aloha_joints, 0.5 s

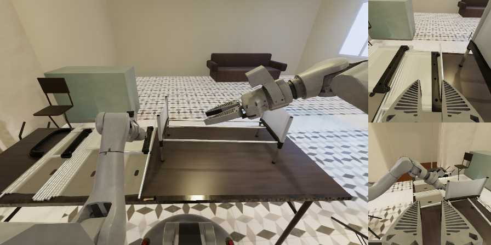R joints -59 -56 -2 -121 41 -52 68, 218 -63 355, 17 87 -45, 98 -20 0, 50. L joints 66 -6 -4 -111 16 79 -9, 442 269 115, 76 7 -65, 9 -100 0, 50. Base. Camera -236 27 596, 87 0 -50, 0 -100 1
[1.153, -0.098, -0.068, -1.942, 0.278, 1.385, -0.153, 0.42, -1.031, -0.973, -0.042, -2.107, 0.719, -0.910, 1.184, 0.42, 0.000, 0.000, 0.000]

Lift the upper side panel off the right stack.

[1.153, -0.098, -0.068, -1.942, 0.277, 1.385, -0.153, 0.42, -1.031, -0.973, -0.042, -2.106, 0.718, -0.910, 1.184, 0.41, 0.025, -0.004, -0.002]
